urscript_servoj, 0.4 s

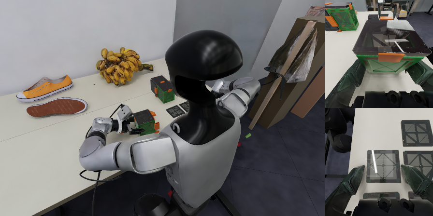R joints -40 -84 70 33 48 -40 70, 205 -268 15, 4 63 -78, 100 -6 0, 81. L joints -55 48 -60 31 -47 -14 -69, 284 39 44, -11 -90 -42, -99 12 0, 73. Camera -175 232 572, 62 -43 -66, -57 -83 0
servoj([-0.6930, -1.4653, 1.2220, 0.5778, 0.8324, -0.6905, 1.2282]) # right
rq_move(3) # right
servoj([-0.9556, 0.8461, -1.0454, 0.5398, -0.8128, -0.2412, -1.2082]) # left
rq_move(27) # left

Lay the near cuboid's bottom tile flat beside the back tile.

servoj([-0.7000, -1.4874, 1.2266, 0.5640, 0.8509, -0.6730, 1.2529]) # right
rq_move(0) # right
rq_move(68) # left
